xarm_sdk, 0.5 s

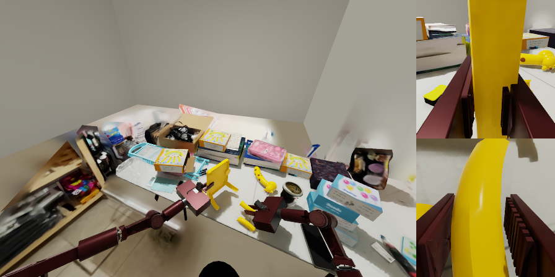R 532 -211 38, 52 58 -63, 75 -66 1, 28. L 619 -16 128, 68 -73 0, -73 -68 0, 11. Base. Camera 95 -1 705, 87 0 -50, 0 -100 1
right.set_servo_cartesian([532.4, -211.2, 38.1, 179.0, -50.8, 49.3])
right.set_gripper_position(259)
left.set_servo_cartesian([618.6, -16.4, 128.3, -167.6, -89.8, -59.6])
left.set_gripper_position(106)
base.move(0.0, 0.0, 0.0)

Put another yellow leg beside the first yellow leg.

right.set_servo_cartesian([530.9, -212.2, 14.6, 179.7, -50.7, 49.0])
right.set_gripper_position(0)
left.set_servo_cartesian([616.7, -20.1, 131.0, -125.3, -89.8, -101.9])
left.set_gripper_position(0)
